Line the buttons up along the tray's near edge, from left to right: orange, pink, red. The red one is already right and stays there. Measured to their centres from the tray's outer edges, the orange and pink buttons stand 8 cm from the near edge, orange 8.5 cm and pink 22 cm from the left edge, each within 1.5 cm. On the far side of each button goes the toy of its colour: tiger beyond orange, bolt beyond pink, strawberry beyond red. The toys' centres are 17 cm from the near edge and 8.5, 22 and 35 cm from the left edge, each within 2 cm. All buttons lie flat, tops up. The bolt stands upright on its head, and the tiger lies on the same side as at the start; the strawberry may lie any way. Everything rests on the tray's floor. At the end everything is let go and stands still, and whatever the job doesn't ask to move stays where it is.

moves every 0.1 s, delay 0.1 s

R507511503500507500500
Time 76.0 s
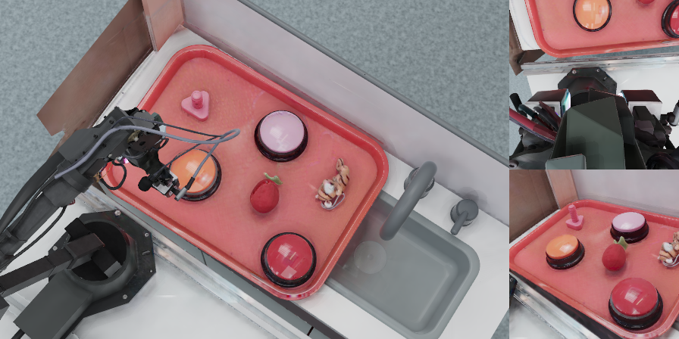C573 R465769332500600501421499561042

R515523507500514500500
R516527507500517500500
R516528506499517502500
R516528506499517502500
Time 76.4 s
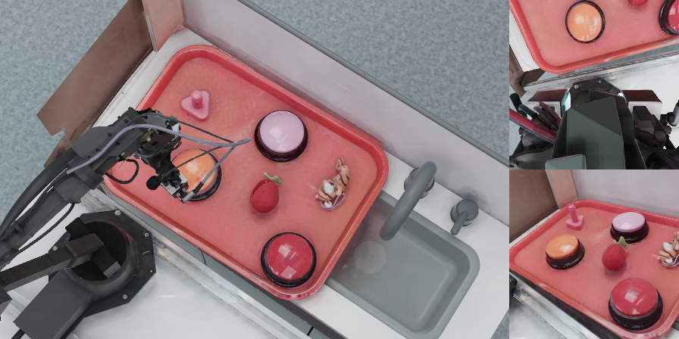C573 R470775335501600502434499575042

R516528505498518501500
R515528505498518501500
R515528506499517502500
R515529505499517502500
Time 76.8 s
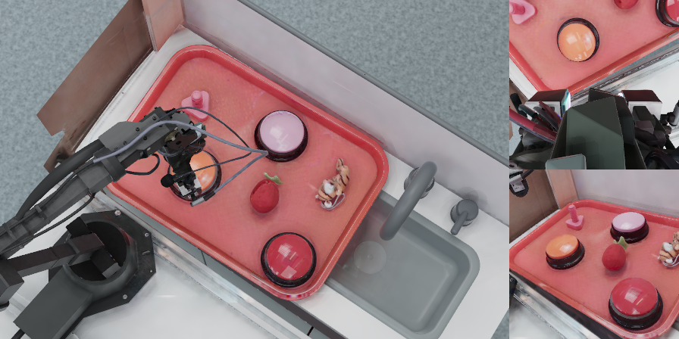C573 R476785338501600502456499590042

R515529505499517501500
R515528505499517501500
R514528504499517502500
R514529504499518502500
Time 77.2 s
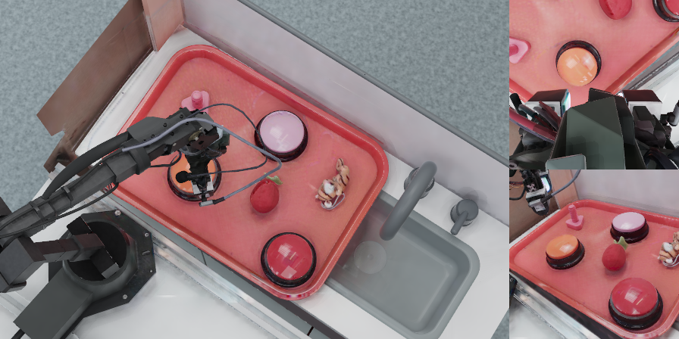C573 R482795342501600502481498598042

R514528504499518502500
R508519501499509502500
R507518500499508501500
R508519501499511500500
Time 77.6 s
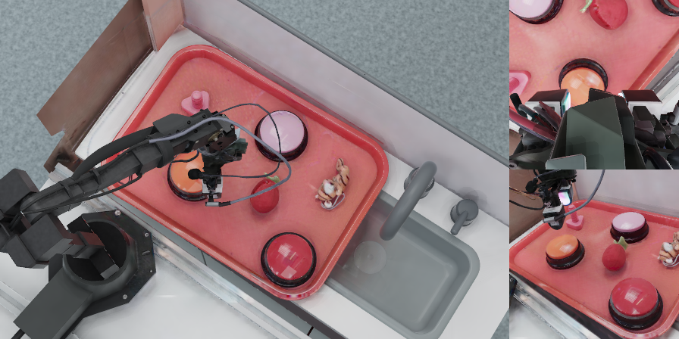C573 R487803344501600502501498600042

R507519501499510501500
R504514499499505502500
R503512498499504501500
R503512498500506500500
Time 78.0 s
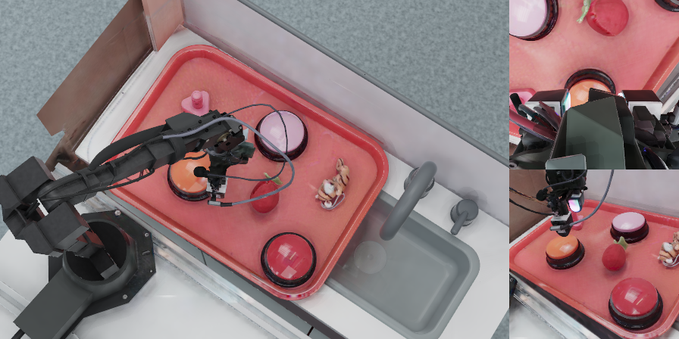C573 R489808346500600501513499599042

R502512498500506501500
R501511498499505501500
R502511498499504501500
R502511498500504501500
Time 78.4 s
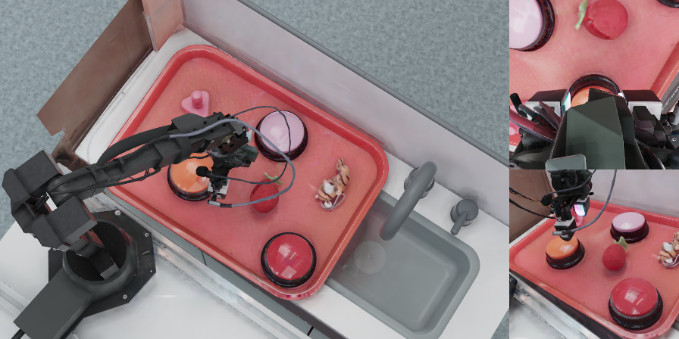C573 R491811346500600501521498598042

R502510498500504501500
R501507497
R500505497
R500503498
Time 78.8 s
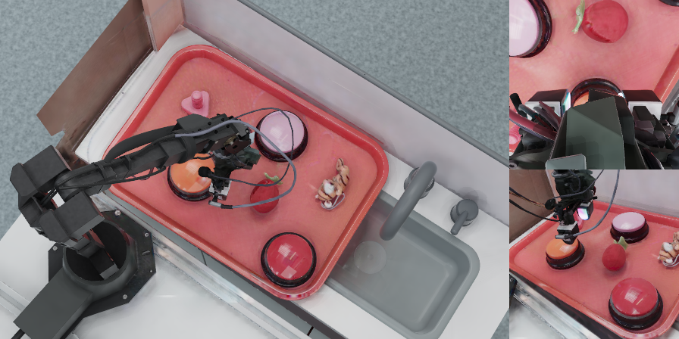C573 R491813346500600501524499597042

R499504497
R500504497
R500502498
hold
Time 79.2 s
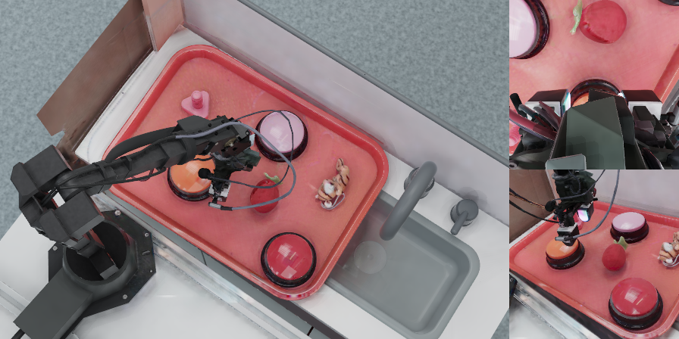C573 R491813346500600501525499597042

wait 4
R498515502
R495530503
R493525501
R494520500
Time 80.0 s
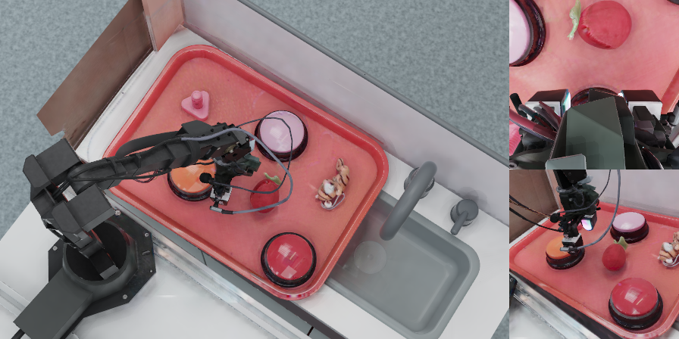C573 R491820345501600502526498597042

R496521503
R489515505
R483507506
R478501509
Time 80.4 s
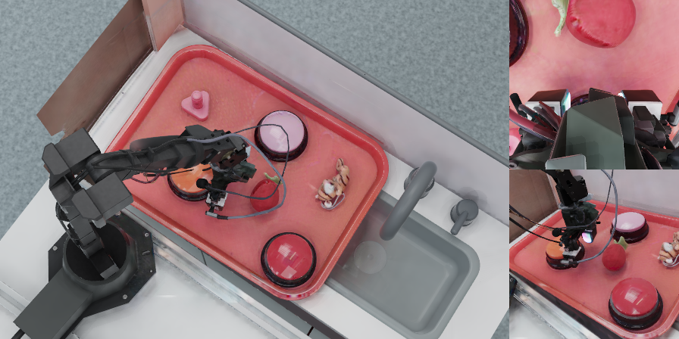C573 R489827346499600501528499596042

R475499510
R475499509500498500500
R483499507
R486500506500497500500
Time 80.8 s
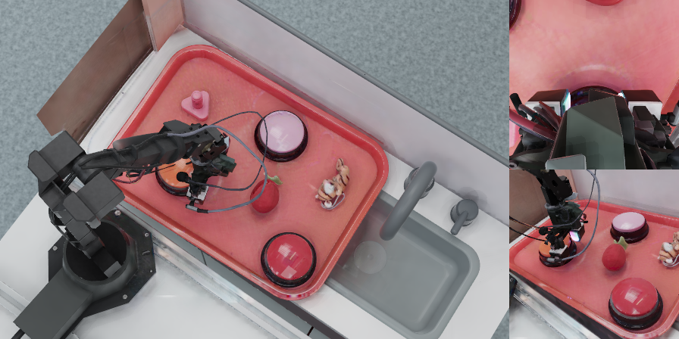C573 R482827348500600501529499596042

R486500505
R486499505
R487500505
R488500504
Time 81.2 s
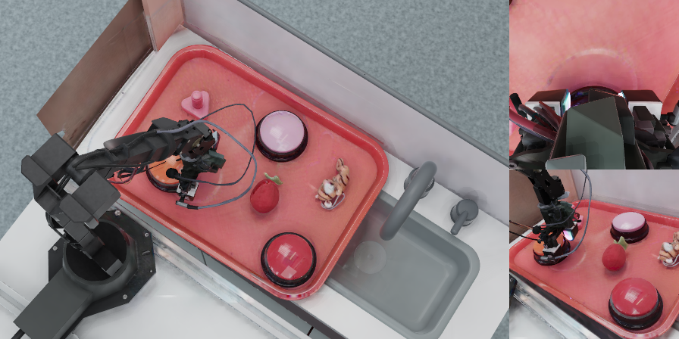C573 R478827350500600502529498596043

R489500504
R489500503
R490500503
R493500502
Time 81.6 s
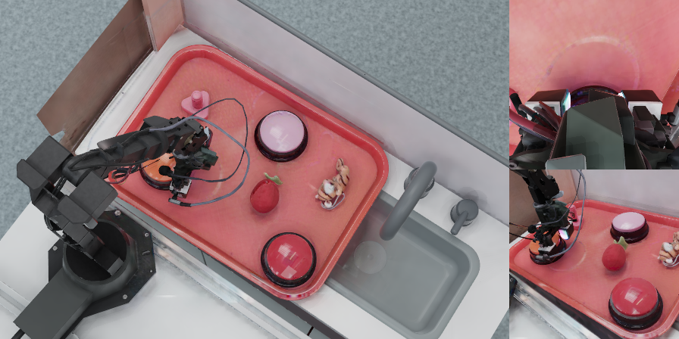C573 R475827351500600502529498596043

R495500501
R496500501
R496500501
R496500501
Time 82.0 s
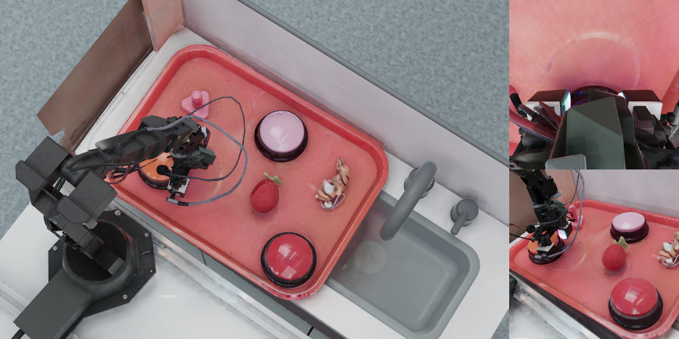C573 R475827351500600502528498596043

R497500501
hold
hold
hold
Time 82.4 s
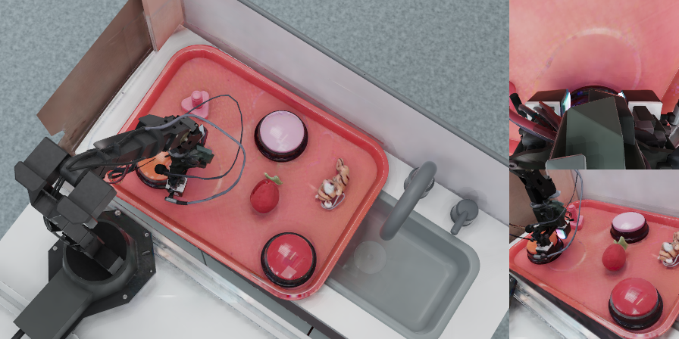C573 R474827351500600502527498596043

hold
R504484498
R508468497
R520458501501503498500
R532455505503505497500
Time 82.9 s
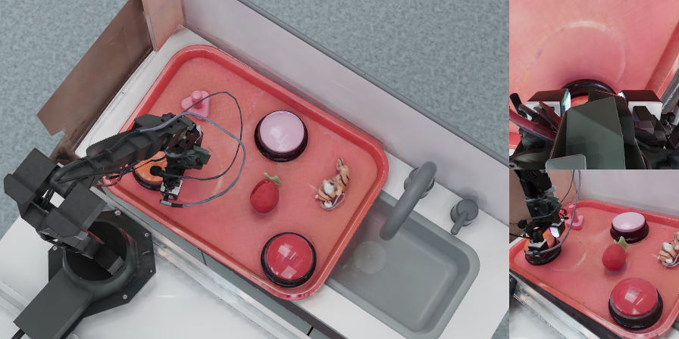C573 R473821349497600497526504597043

R540470506503505497500
R543486506502506497500
R538494503501505499500
R537498502500505500500
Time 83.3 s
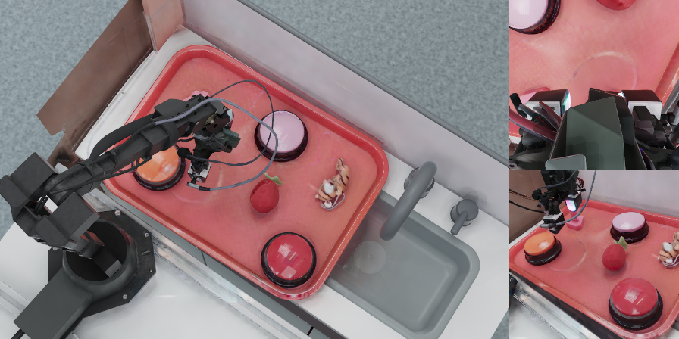C573 R486811353500600501530499595043

R540498503500505499500
R538499503500504499500
R538500503500504500500
R540500503499505500500
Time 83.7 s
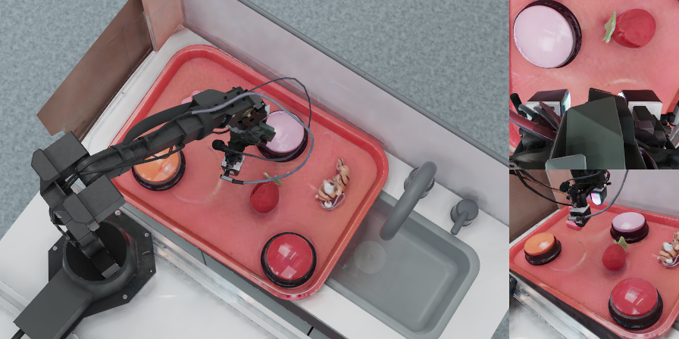C573 R498810355500600501533499594043

R539500503500505499500
R537500502500504500500
R534500501499503500500
R531501500500504499500
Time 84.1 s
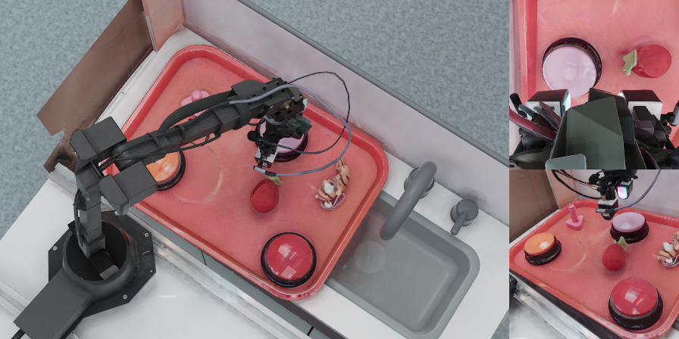C573 R511810358500600501537499593043

R526501499500503499500
R519500497
R516502497
R515503497500502499500
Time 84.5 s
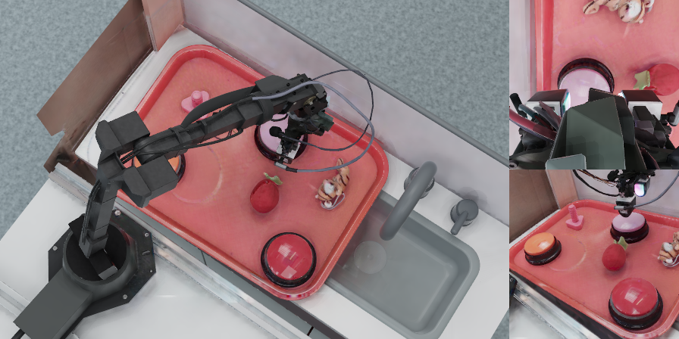C573 R518811360500600501539499592043

R514503497
R513502497
R513502496
R513502496500502499500
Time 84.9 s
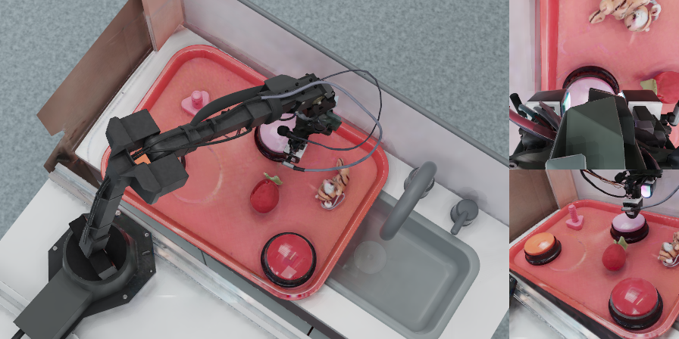C573 R521813361500600501540499592043

R513502496
R511501496
R509499496
R508498496
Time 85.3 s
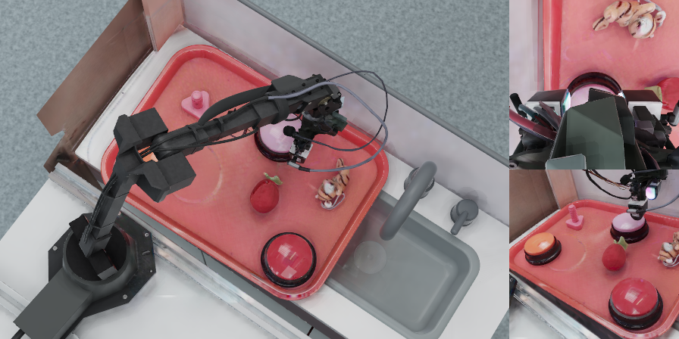C573 R523814361500600501540499592043

R507497495
R507497495
R507497495
R506497495
R504499496
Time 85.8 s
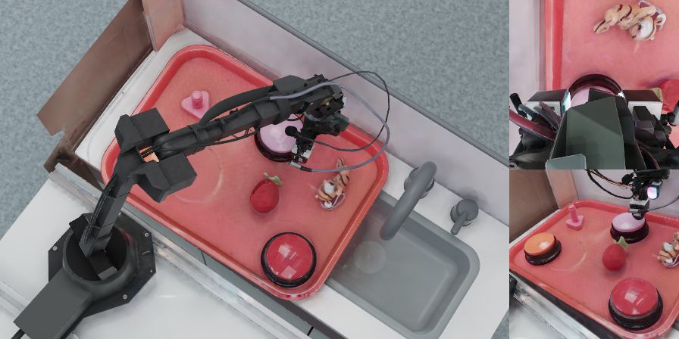C573 R524814361500600501541499591043

R503499498
R502499499
hold
hold
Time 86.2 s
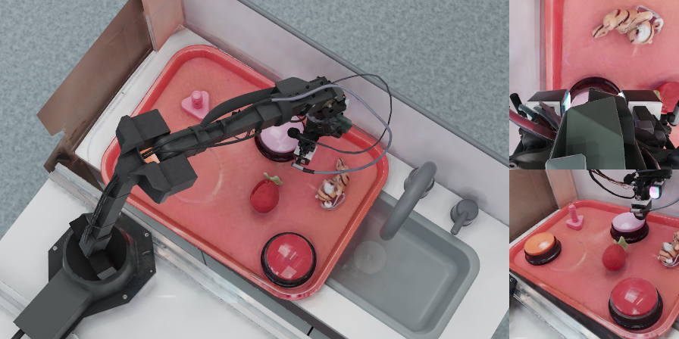C573 R525814360500600502541498591043

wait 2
R499515500
R499530500
R499530499
R495527499
R496525501
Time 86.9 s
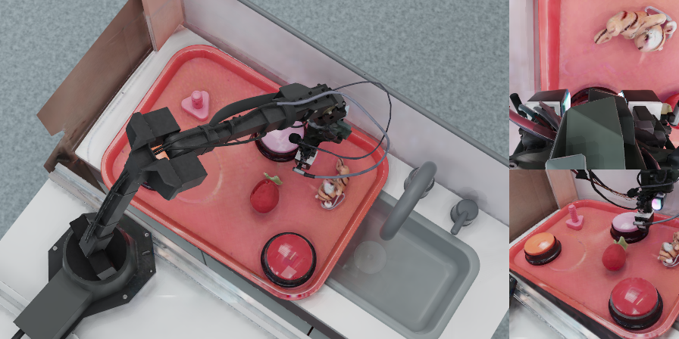C573 R526821361501600502541498591043

R491515506500497501500
R485506510499494501500
R485501511500487500500
R484500513500480500500
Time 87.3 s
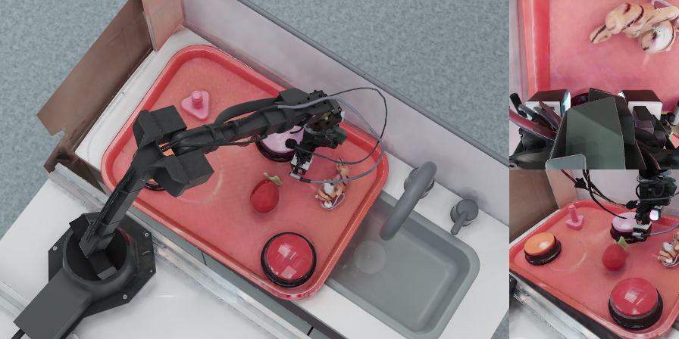C573 R523827361499600501538500593043

R483500513500480500500
R481500513500479500500
R479501512500478500500
R479501511501479500500
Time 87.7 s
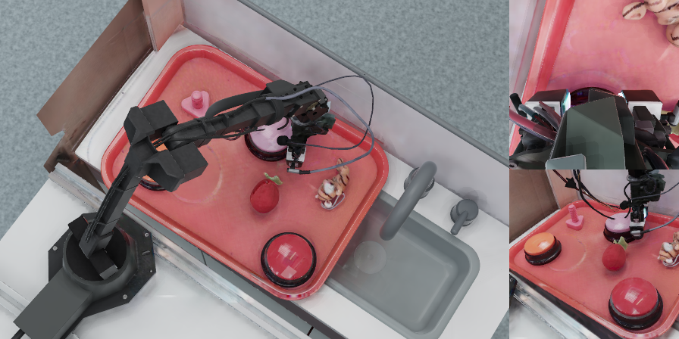C573 R518827364499600500510500599043

R479500509500479500500
R479500508500479500500
R479501507500479500500
R479501507500479500500
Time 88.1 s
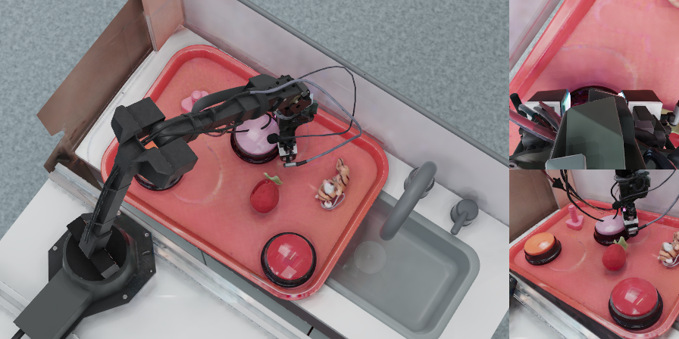C573 R512827366499600501481499598043

R479500506500479500500
R479501505500479500500
R480501503500479500500
R480501502500479500500
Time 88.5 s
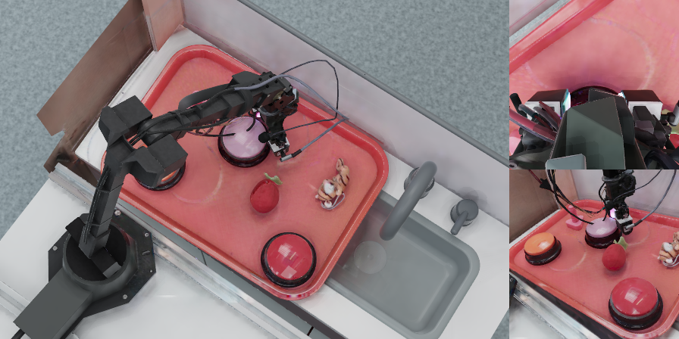C573 R506827367499600501454499589043

R481501501500480500500
R481500501500480500500
R481501500499479501500
R482501498499479501500
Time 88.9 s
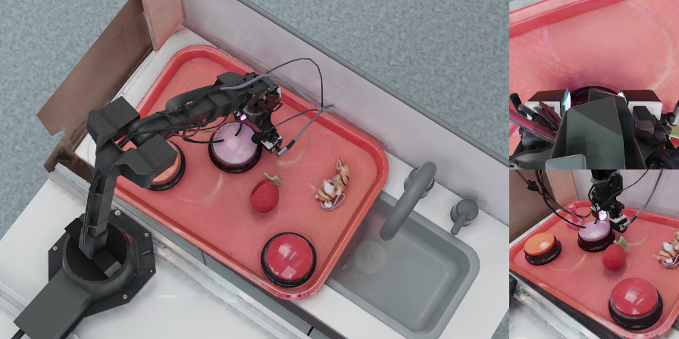C573 R500827367499600500430499572043

R483501496500480500500
R483501495500480500500
R484500493500480500500
R484500492500480500500
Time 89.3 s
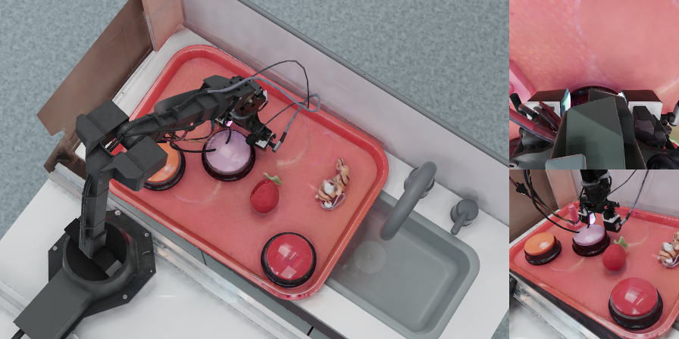C573 R495827365499600500413499549043

R486501487500480500500
R488501483500480500500
R489500480500481500500
R490500478500481500500
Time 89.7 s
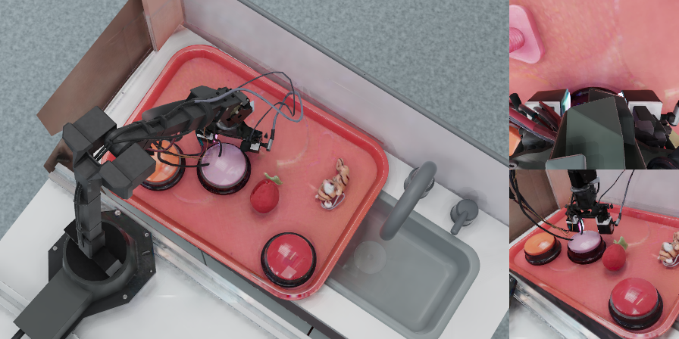C573 R491827360499600500402499519043

R493500478500484500500
R494501478499488500500
R496500482500491500500
R497501487500495501500
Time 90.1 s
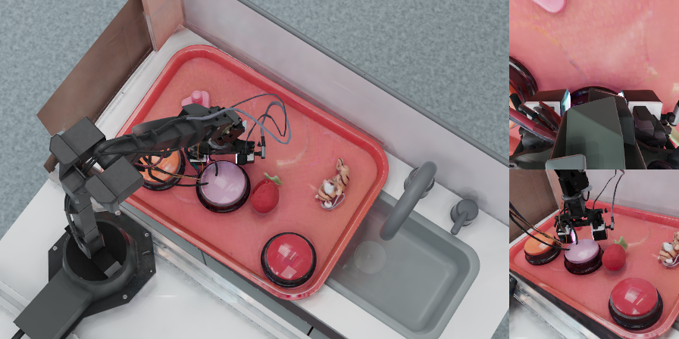C573 R488827353499600499400499495043

R498501489500497500500
R498501489500495500500
R497501489500495500500
R498501490500496500500
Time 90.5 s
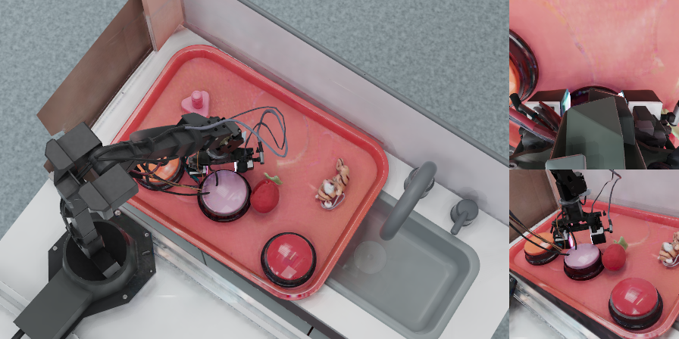C573 R488827349499600499401499486043

R498501490500495500500
R497501489500495500500
R498501491
R498501495
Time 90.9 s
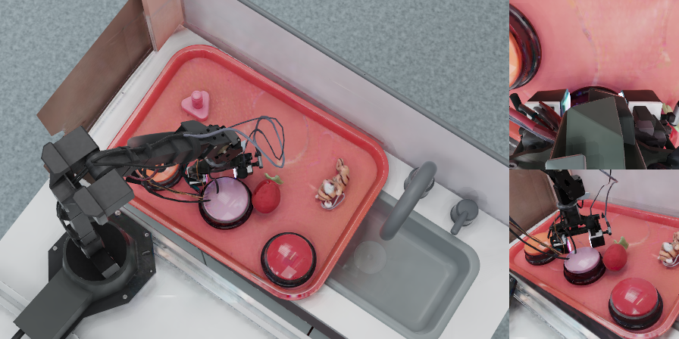C573 R488827346499600499402499478043

R498501497
R498501498
R498501498
R498501498
R499501498
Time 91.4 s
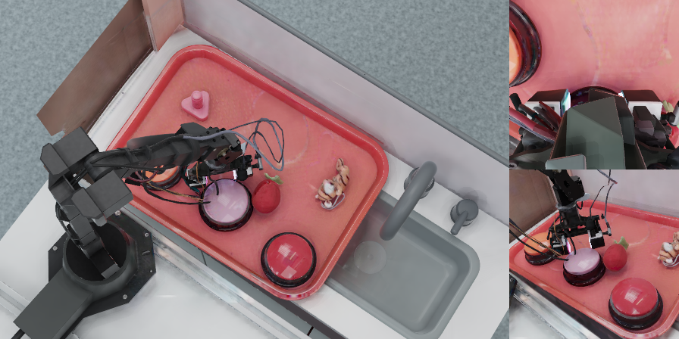C573 R488827346499600500402499478043

hold
hold
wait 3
R498484504500499500500
R497467509
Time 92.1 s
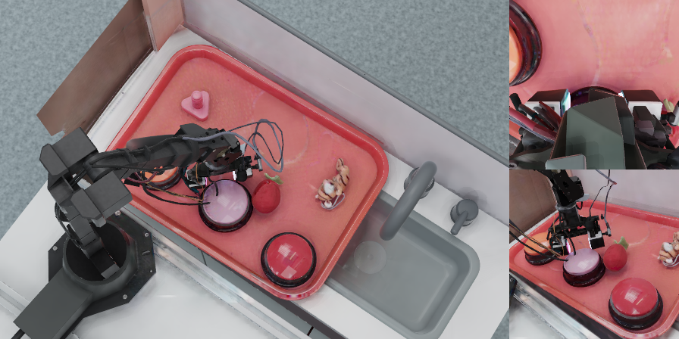C573 R487827345499600499402499478043

R496458521501493499500
R497456532502488497500
R493471540503487497500
R489486543503488498500
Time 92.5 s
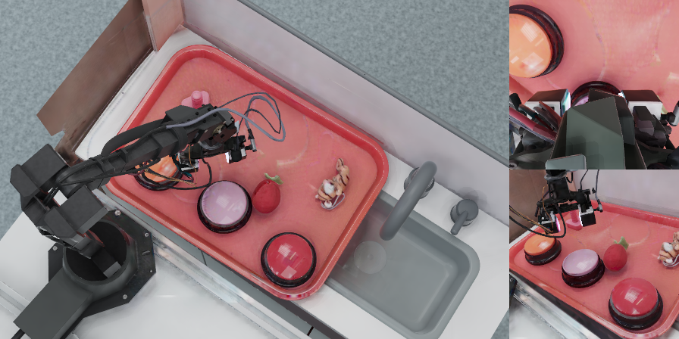C573 R485814351498600498404497472043

R488494537501489499500
R488498536500490500500
R488500534500491500500
R489500531500491500500
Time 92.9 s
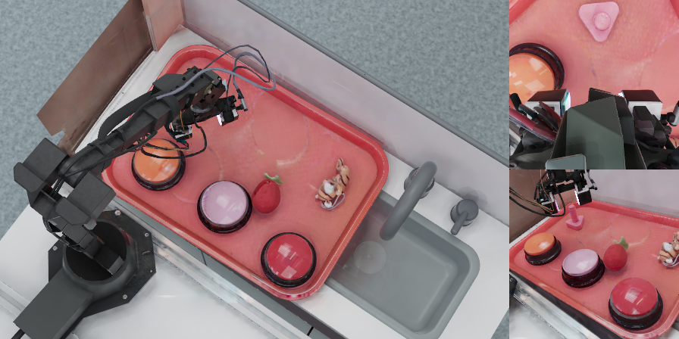C573 R482811363500600500408500461043

R490500526500492500500
R493499517500495500500
R494501514500496500500
R495503514500496500500
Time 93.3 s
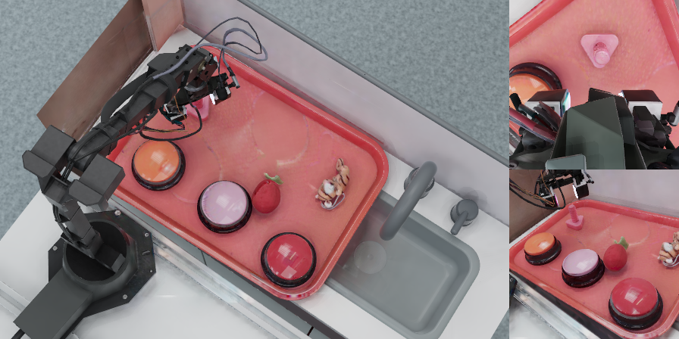C573 R479812370499600499411499455043

R496503514501496500500
R496502514501496499500
R496501513501497499500
R495502513501497500500
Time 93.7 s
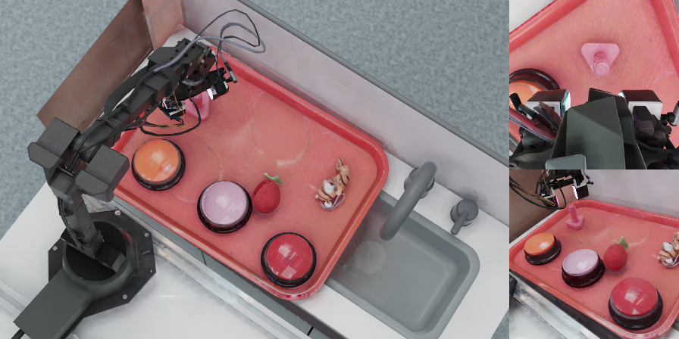C573 R478813373499600498412498452043

R496502513501497500500
R497501513501497499500
R498499511502497499500
R498499508
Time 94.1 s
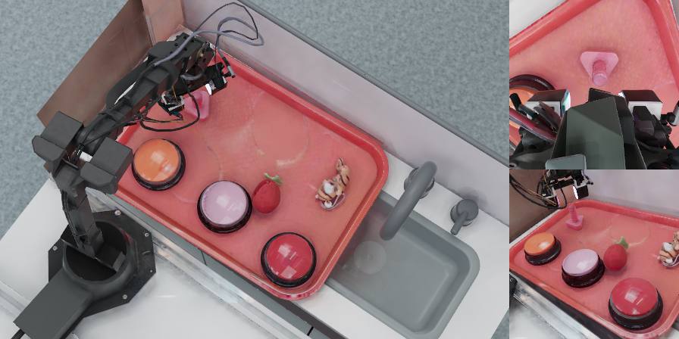C573 R478814375498600497413497451043

R499498507
R498498505
R498498505
R498498506
R499498505
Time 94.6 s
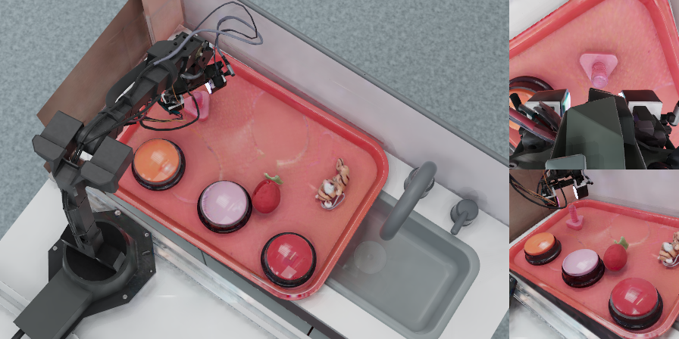C573 R478814376499600498413498450043

R499499503
hold
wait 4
R499508499
R499516498
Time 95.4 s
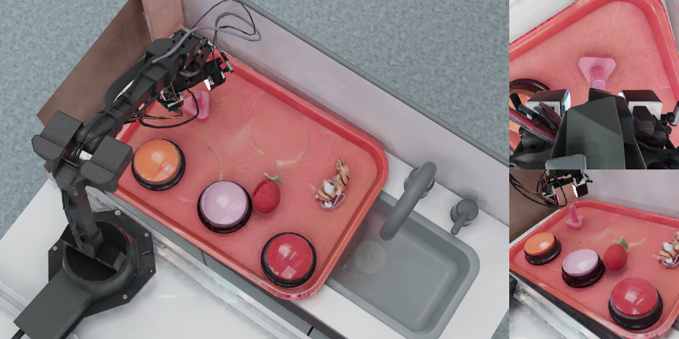C573 R478814377500600500414499449043

R498518496
R497517495
R497512495
R498510495
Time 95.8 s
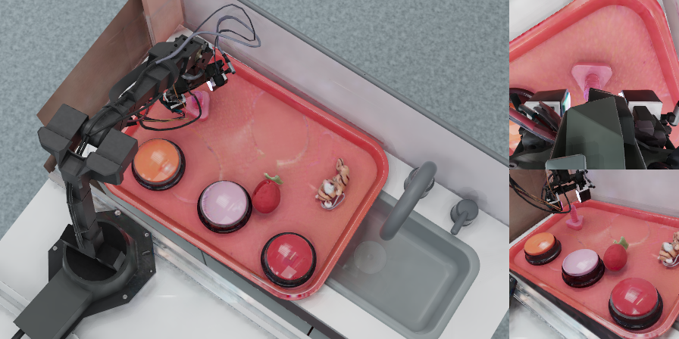C573 R478819378500600501414501449043

R498509496
R498510496
R498510495
R498510496
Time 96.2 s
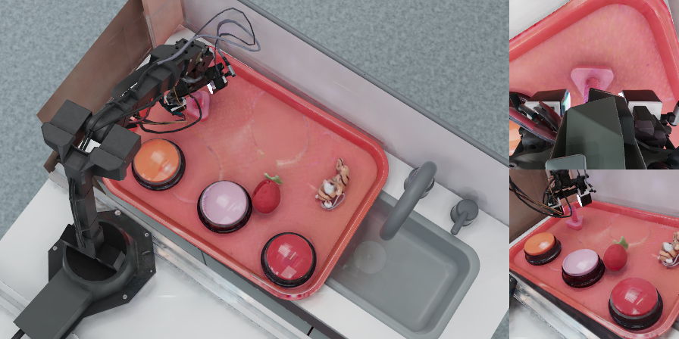C573 R478822378500600501414501449043

R498508496
R498506495
R498504496
R498502497
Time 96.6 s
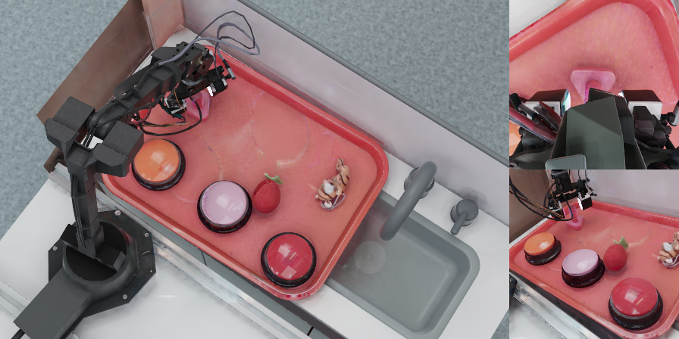C573 R478824378500600501414501449043

R499502496
R498502497499500500460
R498502497499500500460
R499501497499500501473
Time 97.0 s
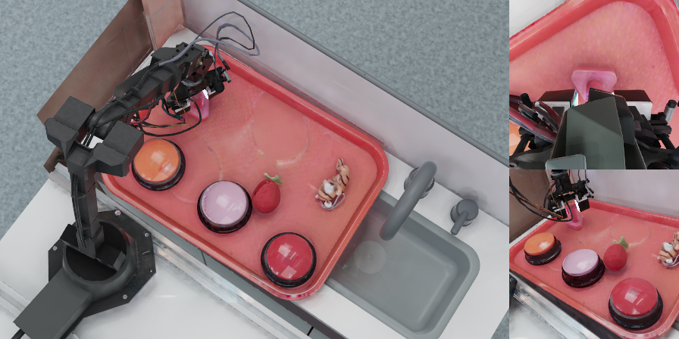C573 R478824377500600501414500449022

R499501499499500501485
R499501499499500500485
R500501499499500500485
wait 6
R505485498500506500490
R509471495500511500490
R516474487501516499490
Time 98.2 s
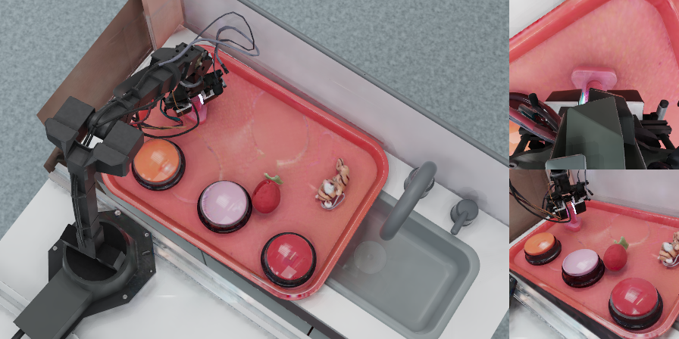C573 R477823375498600497412497452016

R524481482503520498490
R528490477502522499490
R530493477502523499490
R529496475501523499490
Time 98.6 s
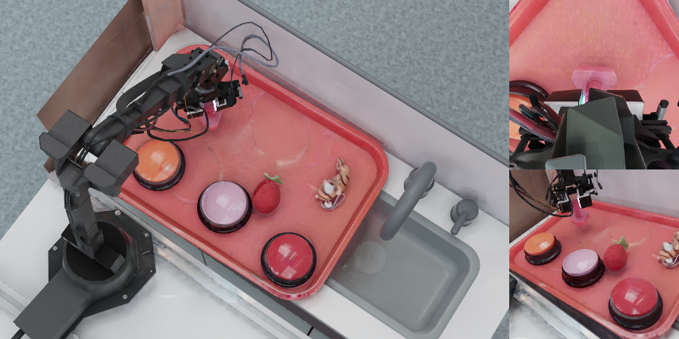C573 R484817371499600499403499474016

R528497475500523499490
R529498475500523500490
R530498476501522499490
R529501478501521499490
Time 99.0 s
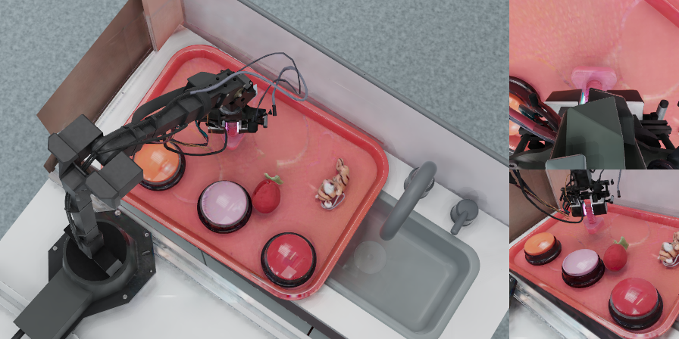C573 R493817362499600500400499503016

R525503481501519499490
R521504484500516500490
R515501491500509499490
R509503495501505499490
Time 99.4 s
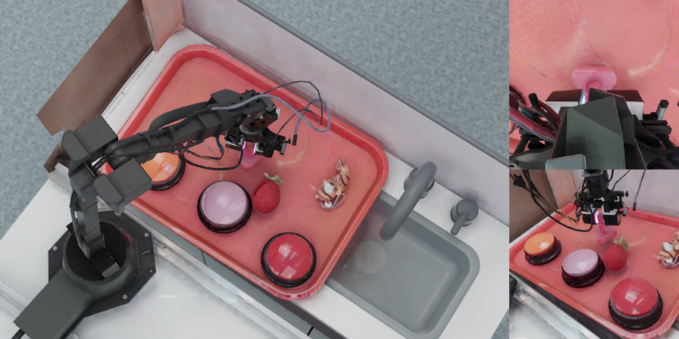C573 R500819356497600498403498524016

R506506496501505499490
R505507496501505499490
R504507496501504499490
R505506496501504499490
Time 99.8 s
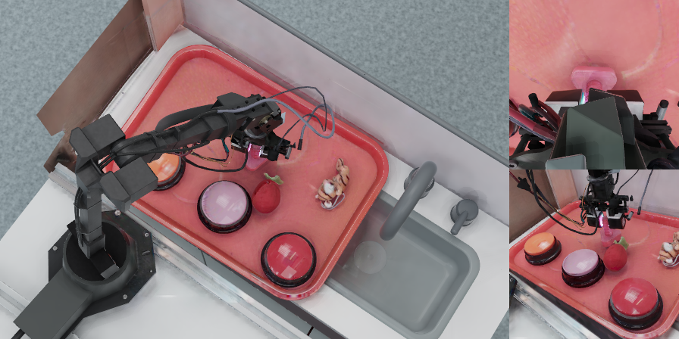C573 R502821356499600500404499527016

R503506495500504500490
R502507495500504500490
R503505496500503499490
R502502496
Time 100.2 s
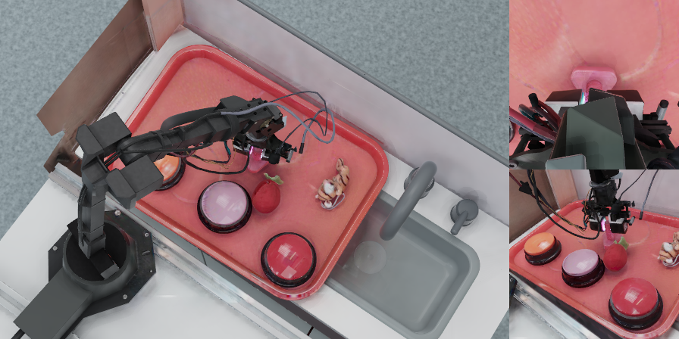C573 R502824356499600500405499530016

R503500496
R503499496501502499528
R503499497501502499528
R503499497500502499521
